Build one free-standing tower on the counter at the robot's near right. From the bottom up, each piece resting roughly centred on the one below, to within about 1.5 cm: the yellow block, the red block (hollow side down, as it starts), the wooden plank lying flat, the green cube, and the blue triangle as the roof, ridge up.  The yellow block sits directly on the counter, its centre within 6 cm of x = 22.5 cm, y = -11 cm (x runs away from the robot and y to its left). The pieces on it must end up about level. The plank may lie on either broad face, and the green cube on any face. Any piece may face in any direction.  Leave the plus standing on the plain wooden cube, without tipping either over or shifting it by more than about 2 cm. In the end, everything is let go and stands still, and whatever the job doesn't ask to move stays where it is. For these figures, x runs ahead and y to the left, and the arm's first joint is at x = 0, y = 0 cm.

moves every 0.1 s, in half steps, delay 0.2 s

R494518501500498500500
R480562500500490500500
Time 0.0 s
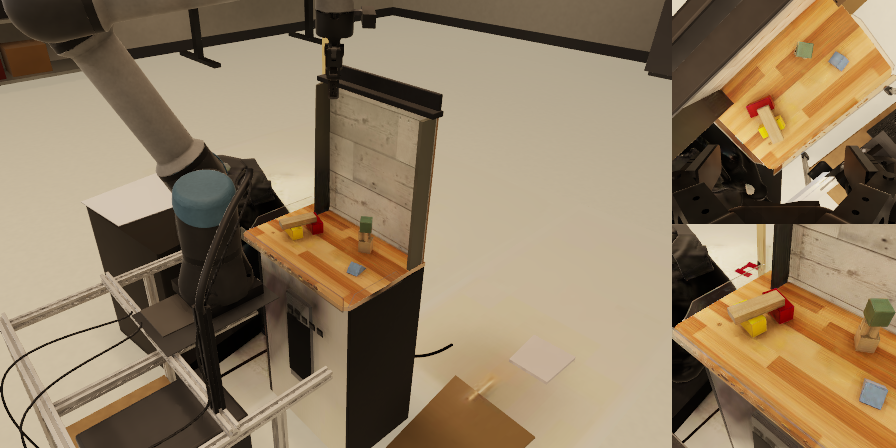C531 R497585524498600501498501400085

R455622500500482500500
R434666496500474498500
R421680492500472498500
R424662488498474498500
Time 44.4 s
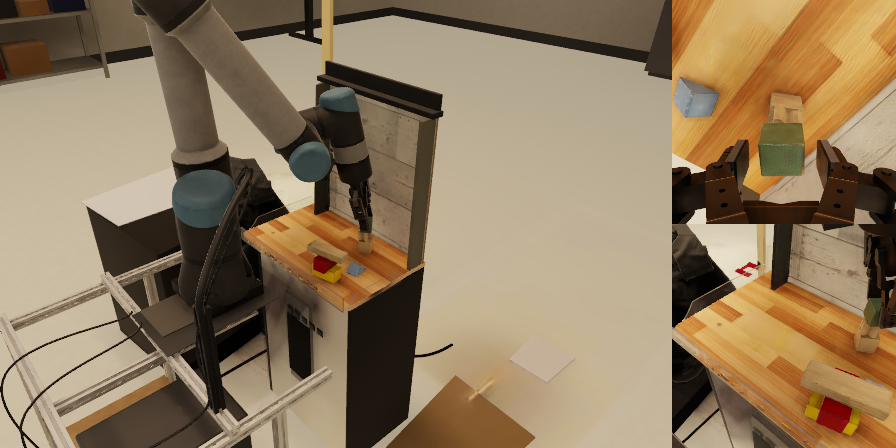C531 R516659514522597496517500599034

R498500500500500502472
R498498500500500500472
R496492501500500500472
R496486501
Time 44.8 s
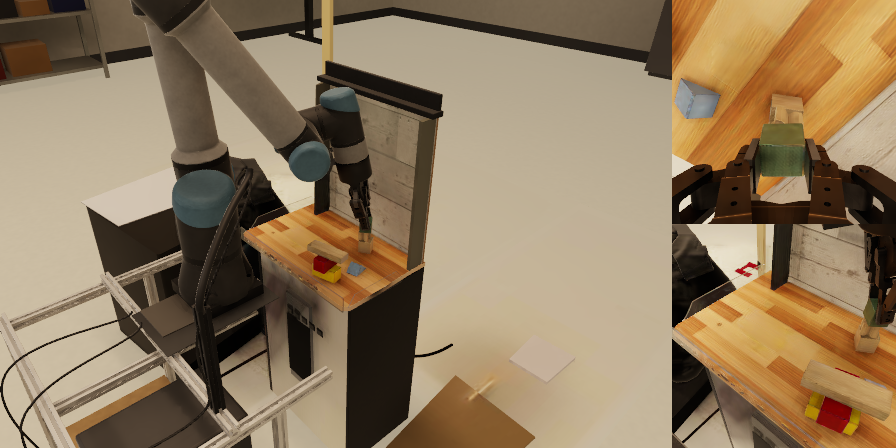C531 R516659514522598496517500599029

R494476501
R494470501
R496476501
R500488502
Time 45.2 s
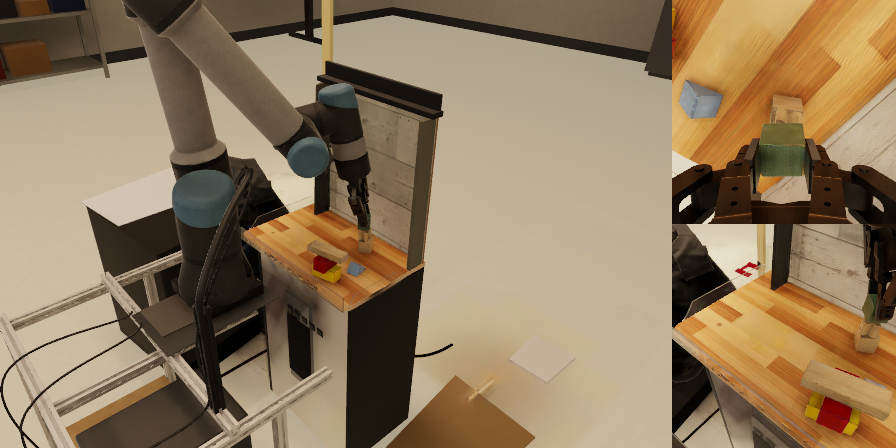C531 R515655514521598496517500599029

R502496502
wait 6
R497496493500504500490
R486488470500512500490
R469478443500522500490
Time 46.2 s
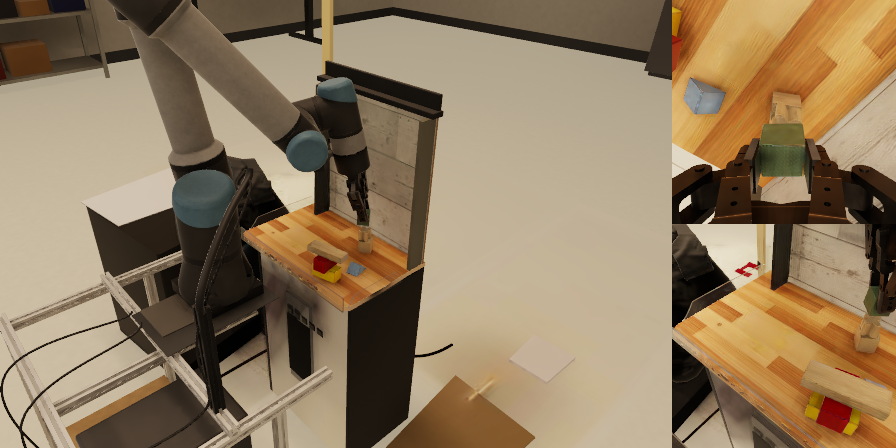C531 R515654515522598496517500598029

R450472420500532500490
R436476410500538500490
R426484410500542500490
R424496421500540500490
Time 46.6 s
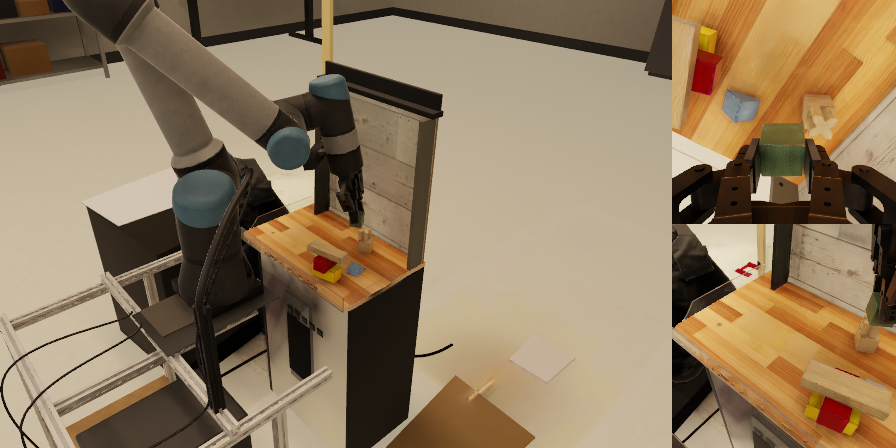C531 R507649502521597492534500594029

R429504434500536500490
R443512454500530500490
R462512470500520500490
R481510487500510500490
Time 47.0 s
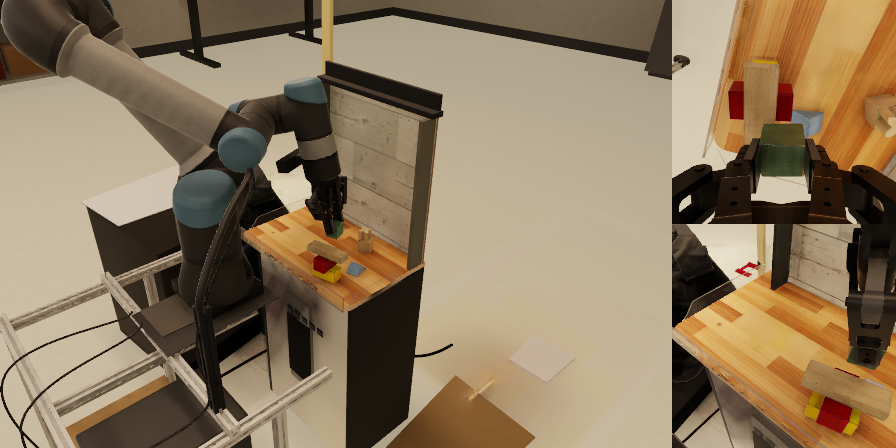C531 R495648490519597488555500584029

R493506495
R498504500
R498504500
R498504500
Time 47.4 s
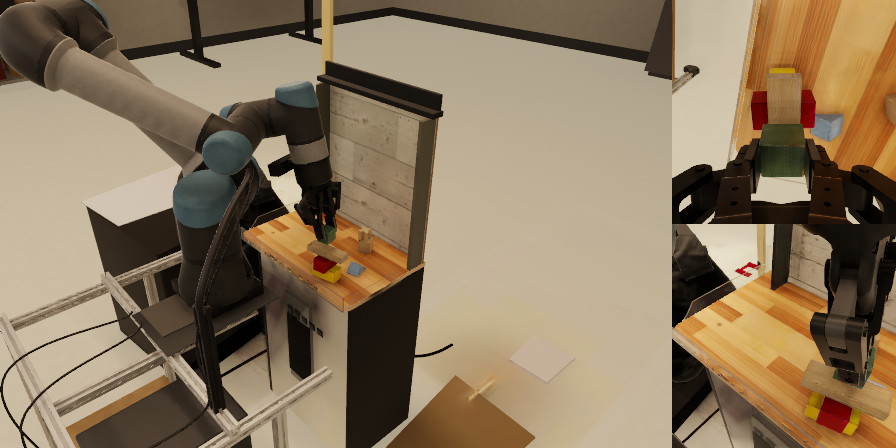C531 R493649488519597487558500581029

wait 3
R502506500
R504510499
R502516500
R500516500
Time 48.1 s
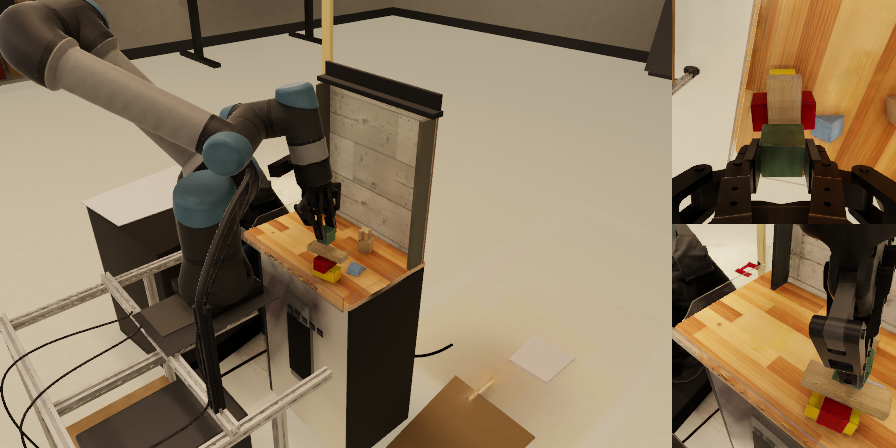C531 R493650488519597487558500581029

R500516500
R500514500
R500512500
R498508500
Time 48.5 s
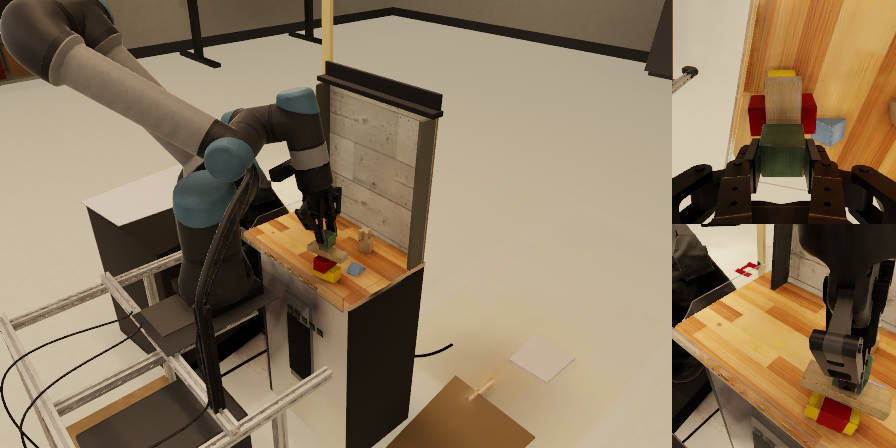C531 R494653488519597487558500581029

R500504500500500502520
R500502500500500502520
R500502500500500502520
R500500500500500500515
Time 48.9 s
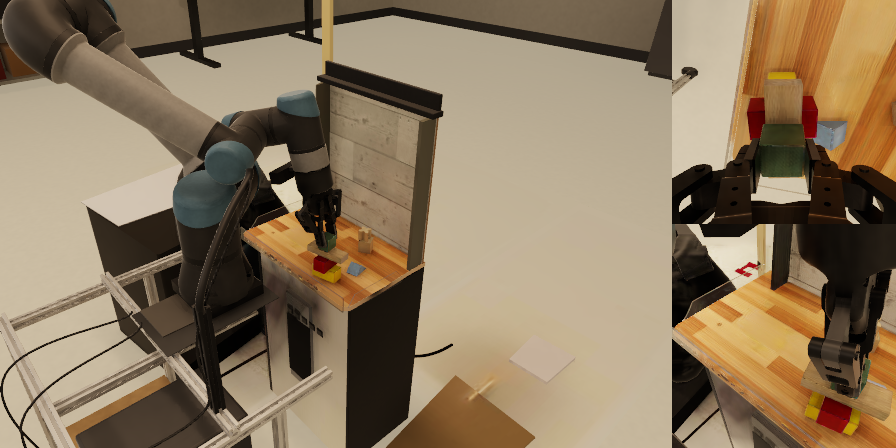C531 R493654488518597487558500581034

R500492500
R500486500
R500476500
R502470500
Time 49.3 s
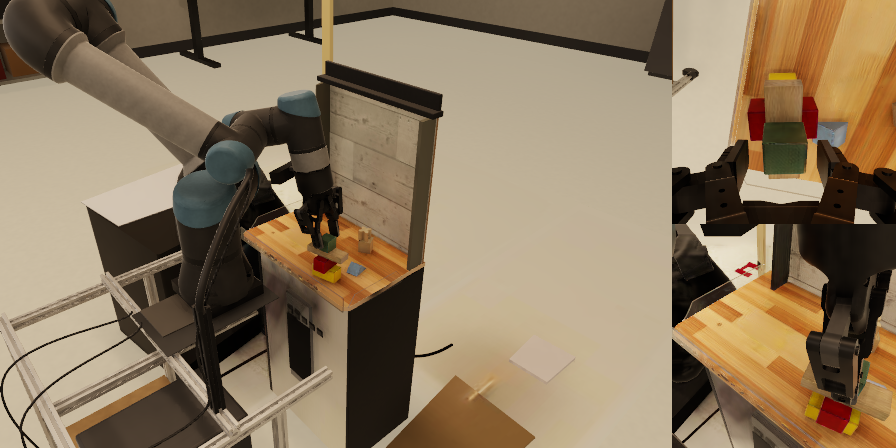C531 R493653488518598487558500581049

R502464500
R502462500
R502462500
R502464500
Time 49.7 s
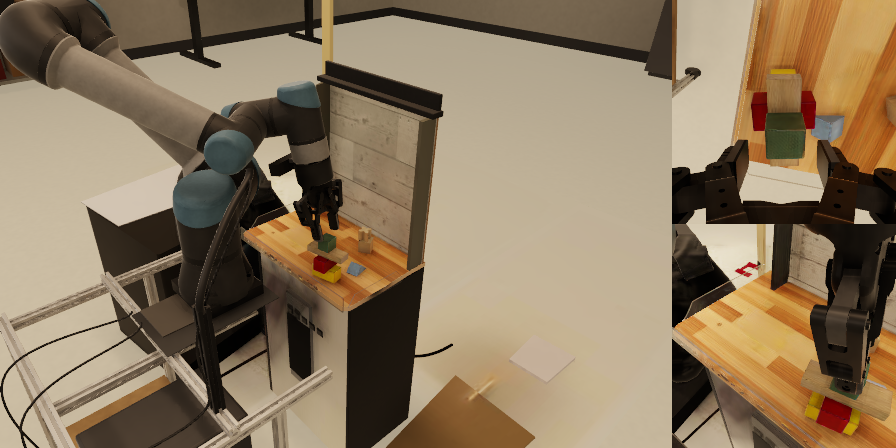C531 R493648488518598487558500581049

R502464500
R502472500
R502482500
R502494500
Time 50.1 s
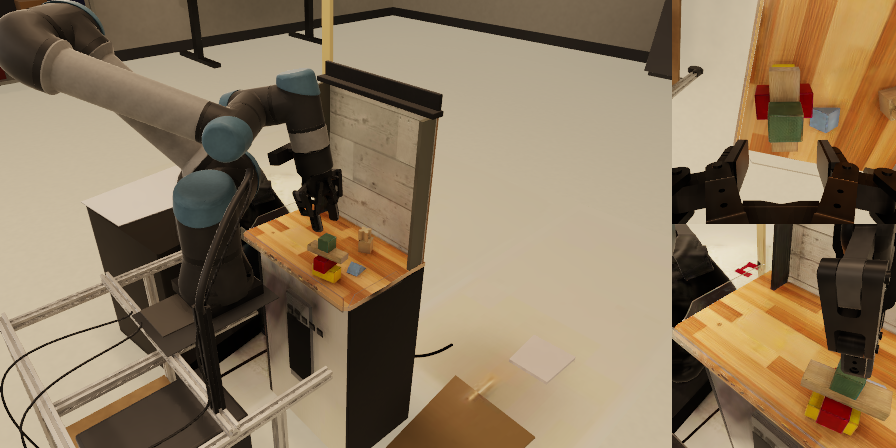C531 R493642488518598487558500581049

R502496500
R502496500
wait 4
R502500500500498500500
R504502501498492502500
R508506501497482505500
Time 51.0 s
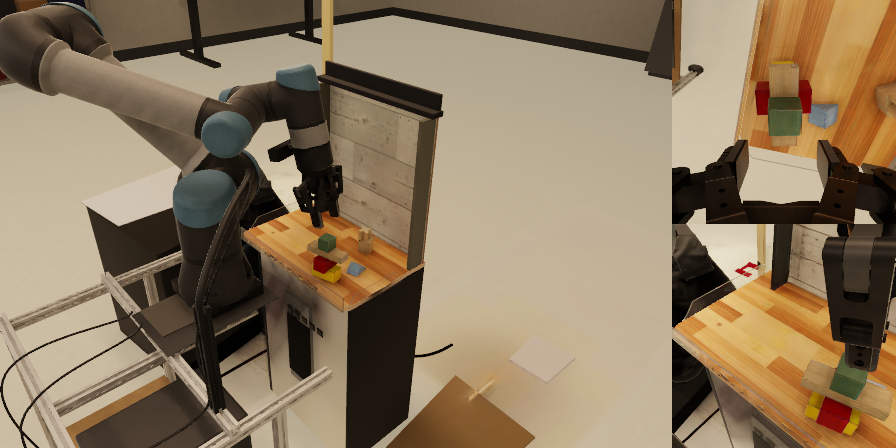C531 R493641488518598487558500581049

R513510502496472509500
R517512503496464511500
R521516504496456513500
R523520506495450515500
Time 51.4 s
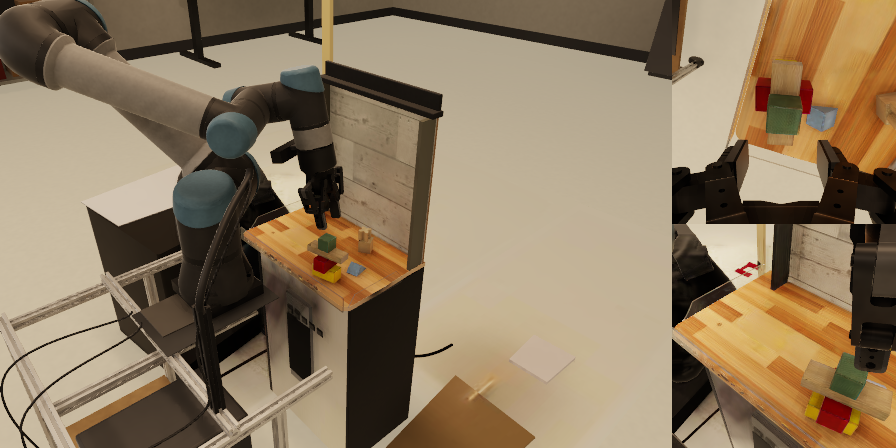C531 R495642488516598487546504589049

R526526507495444515500
R526530509495440517500
R528534507495436517500
R528536509495434519500
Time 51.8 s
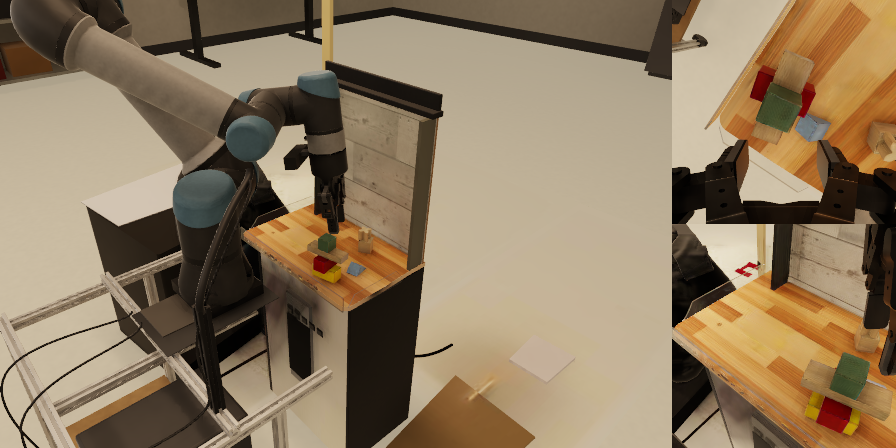C531 R500646489511599489513510599049

R528540509497432519500
R525542512499434518500
R524546510499434518500
R521546512499436516500
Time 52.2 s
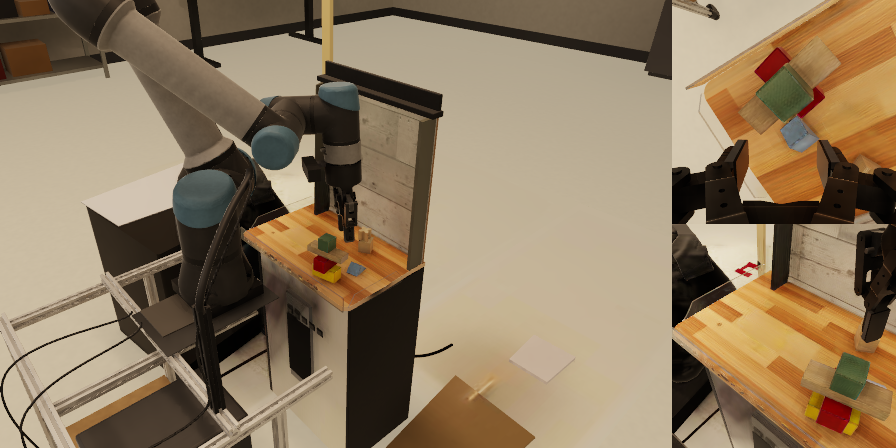C531 R504652491504599490476511596049

R520546510501440516500
R516544511501446514500
R514542510503450514500
R510538510502456512500
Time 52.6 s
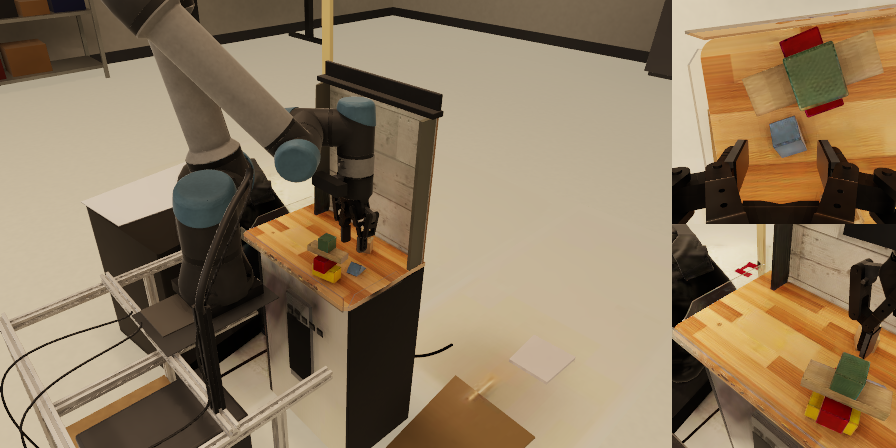C531 R509661493497599490437506578049

R507532507502464510500
R505526505501474508500
R503516504501484504500
R501508504500492502500
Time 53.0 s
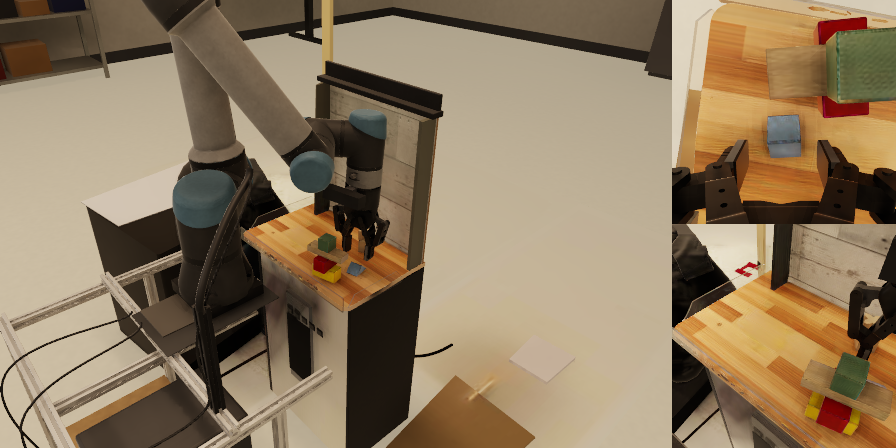C531 R510667494493599490420501560049

hold
hold
hold
hold
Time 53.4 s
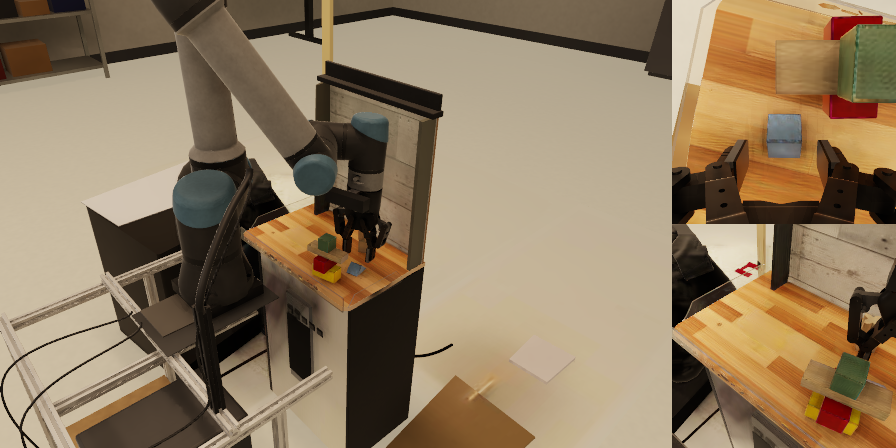C531 R510668494493599490418500558049

R498506500
R498512498
R498518498
R495522497
R495524497
R495522497
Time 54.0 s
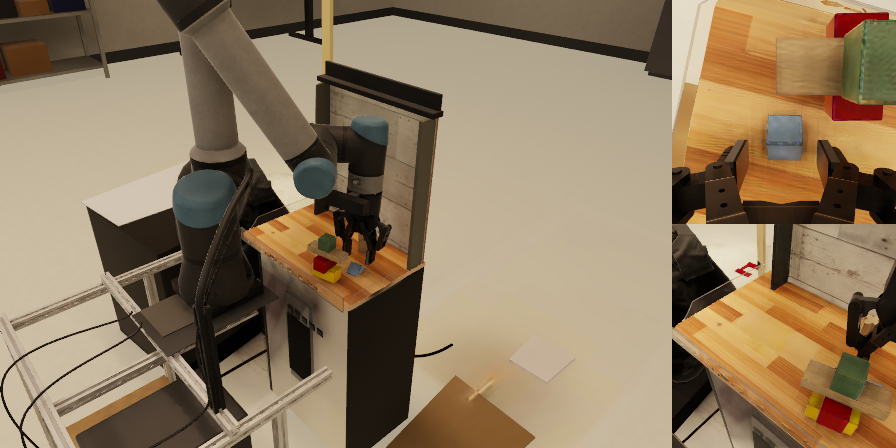C531 R510670494493599490418500558049

R496520499
R496514499
R496512499
R495510497
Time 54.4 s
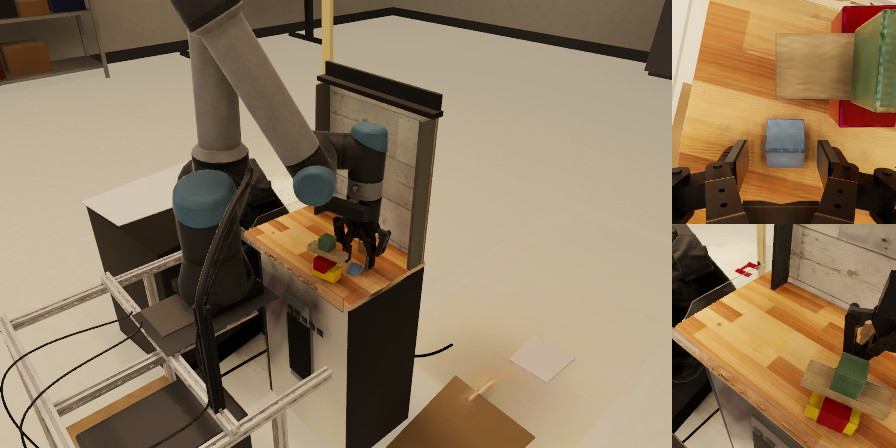C531 R510673494493599490418500558049

R496506499500502502460
R496502499500502502460
R496498501500500500460
R498498500500500500466
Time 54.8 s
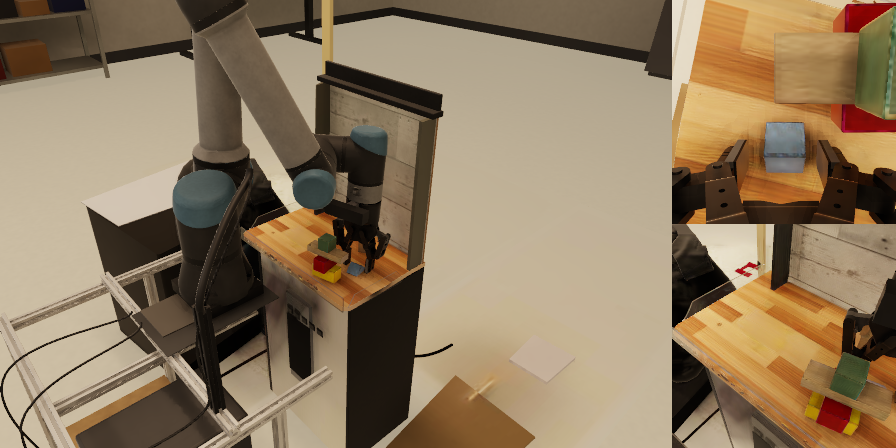C531 R510674494493599490419500558034

R498496500500500500473
R500496500500500500473
R500490500500500500473
R500486500
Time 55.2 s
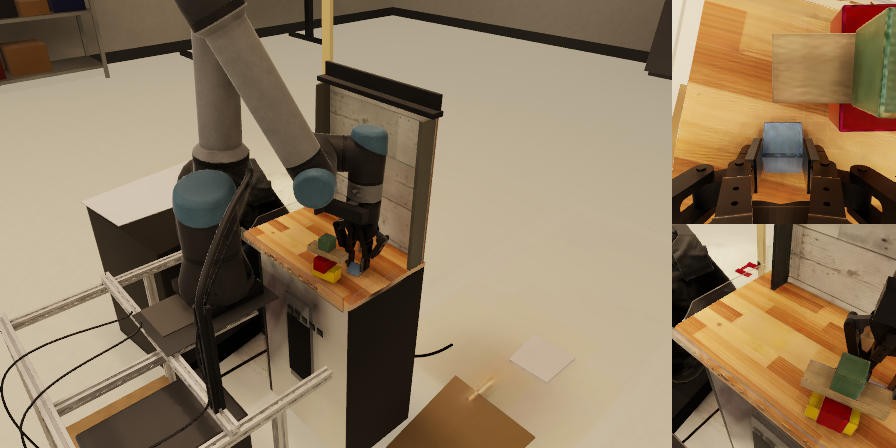C531 R510674494493599490418500558028

R500476502
R503470504
R503476504
R502488502
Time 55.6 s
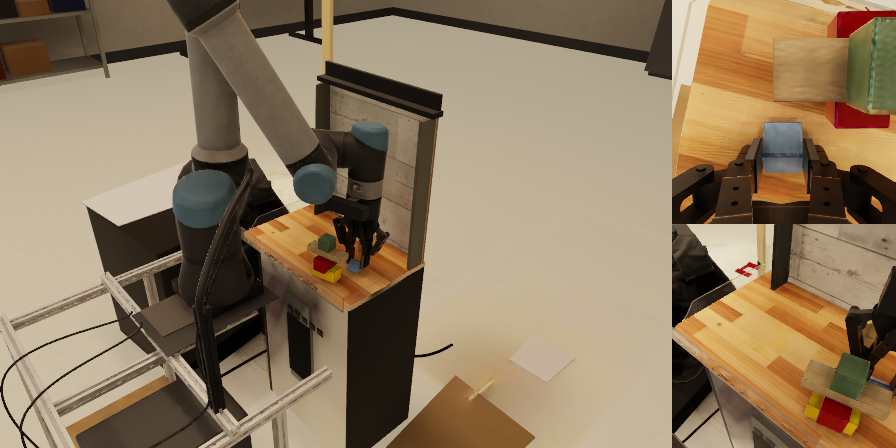C531 R510671494492599490418499558028

hold
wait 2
R500492498
R499474494
R496448491
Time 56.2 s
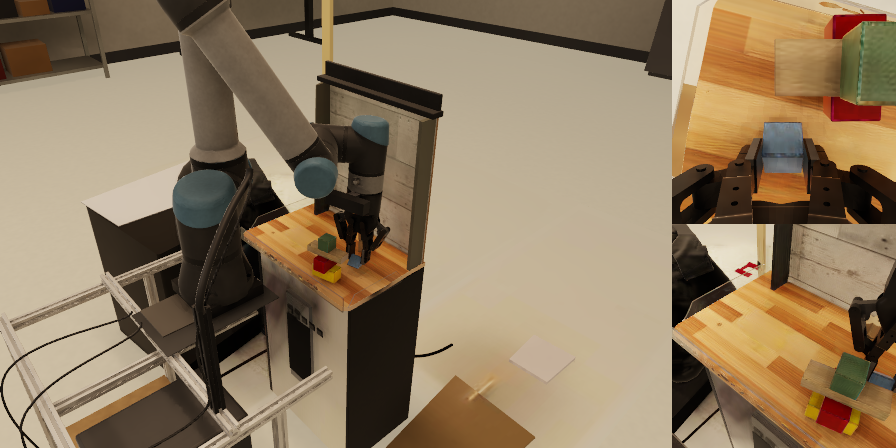C531 R510669494492599490418500558028

R494424487
R485404483
R474392480
R460386481
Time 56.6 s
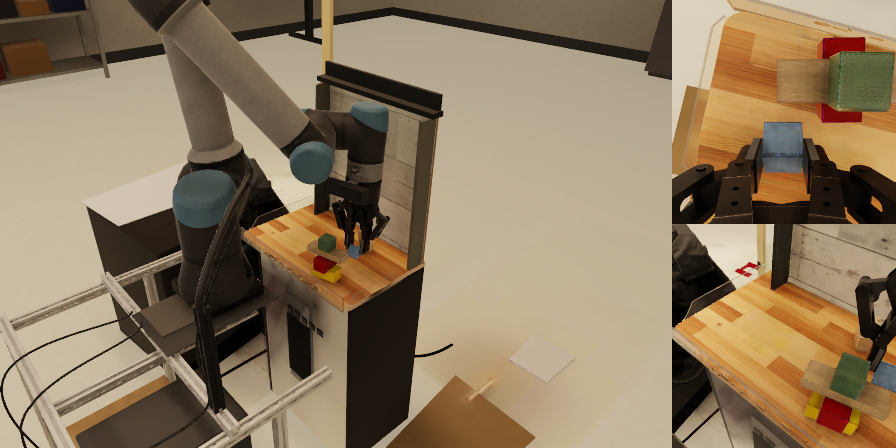C531 R509660493492599490418499558028

R450388485
R443398486
R443414490
R450436493
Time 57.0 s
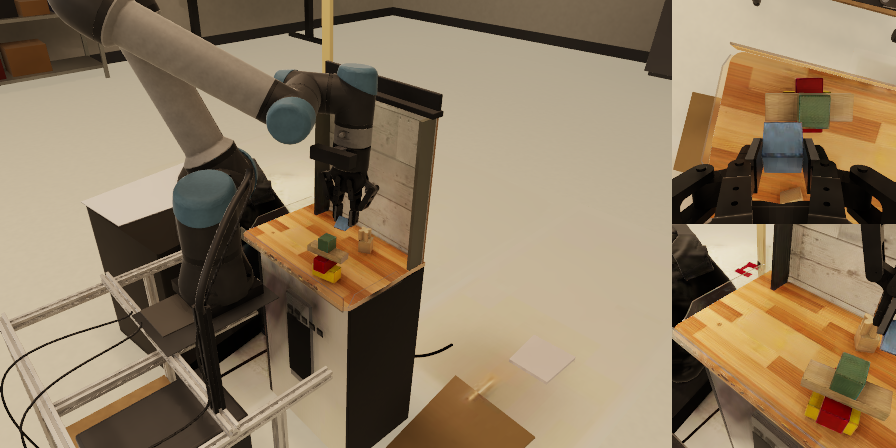C531 R500638489492599490418499558028

R467460496
R485482497
R498494498
hold
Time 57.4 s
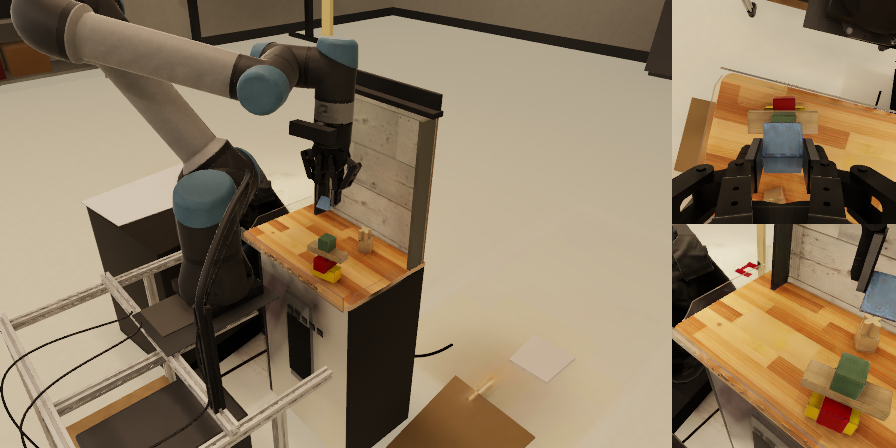C531 R493629489493599490418500558028

hold
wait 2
R500512498
R500526498
R498536498
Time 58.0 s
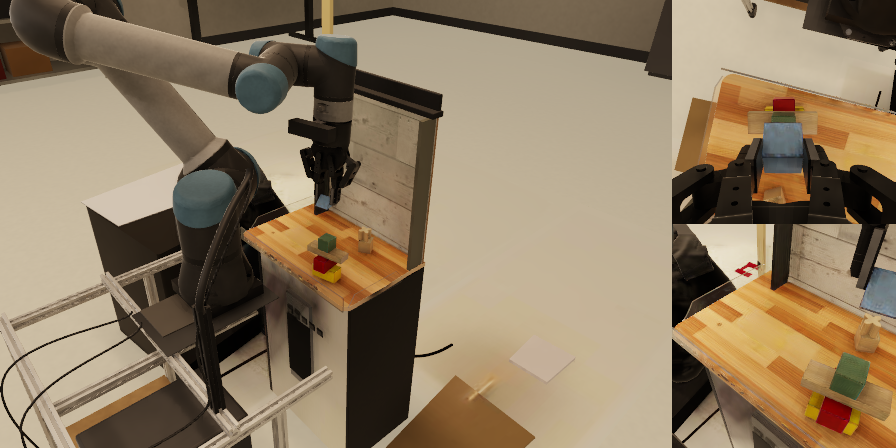C531 R493629489493599490418500558028

R498536500
R498536500
R498530500
R498530498
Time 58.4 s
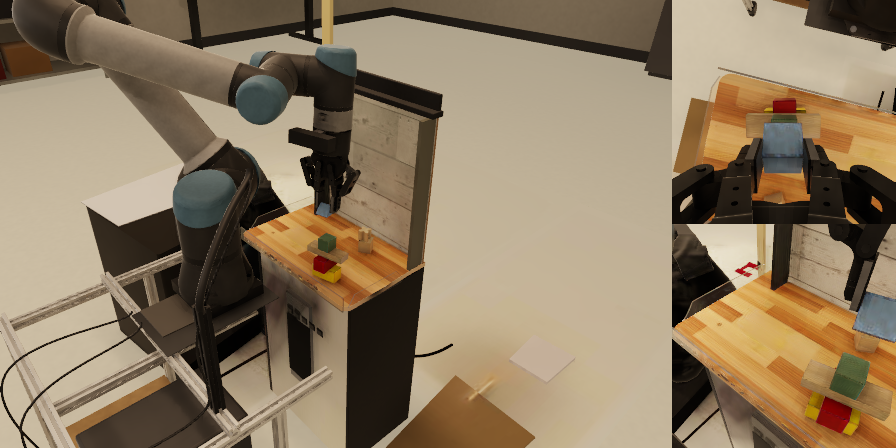C531 R494635488493599490418500558028

R498532498
R498538498
R496538501
R496538501
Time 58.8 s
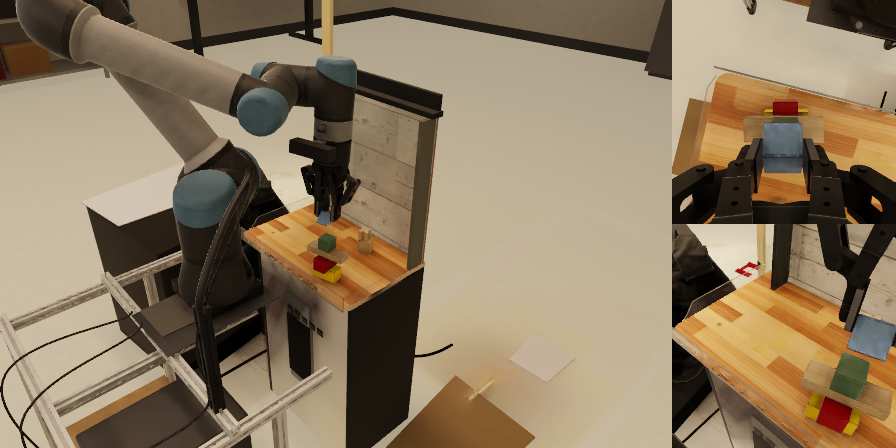C531 R494640488493599490418500558028

R496530501
R498524500
R498520500
R496520501
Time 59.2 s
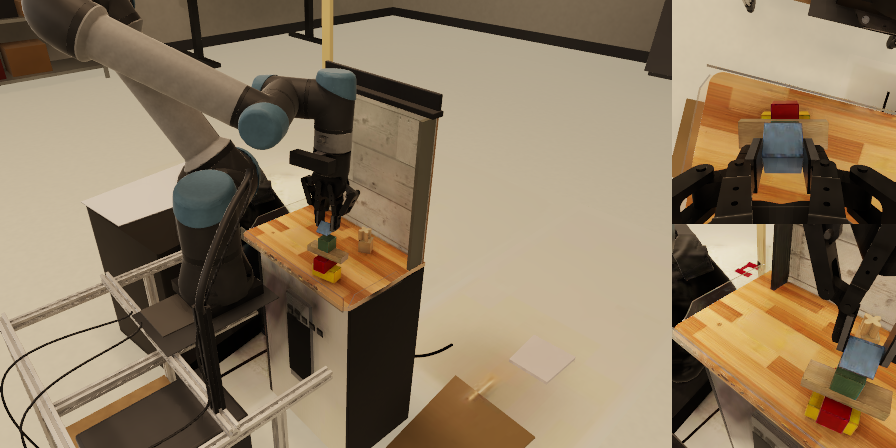C531 R494645488493599490418500558028

R496518501
R496514501
R498512500
R496508501500500500517
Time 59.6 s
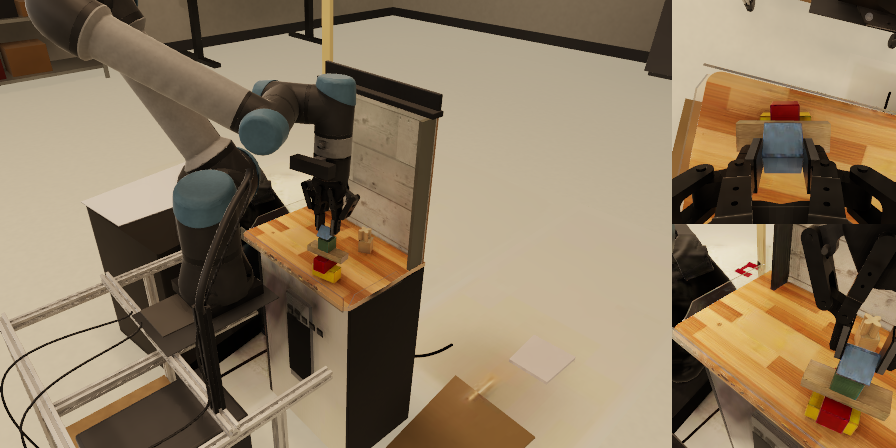C531 R494647488493599490418500558028

R496506501500500500517
R496504501500500500517
R498502500500500502513
R498496500
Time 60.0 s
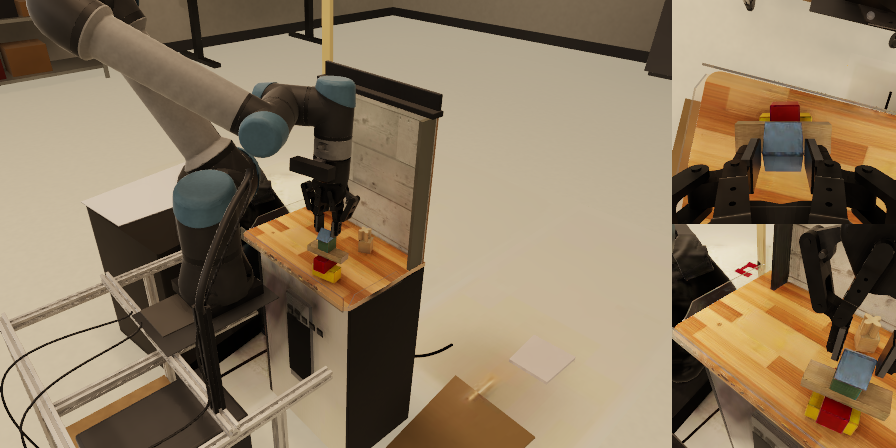C531 R493648488493599490418500558044

R498488500
R500476500
R500470500
R502466500
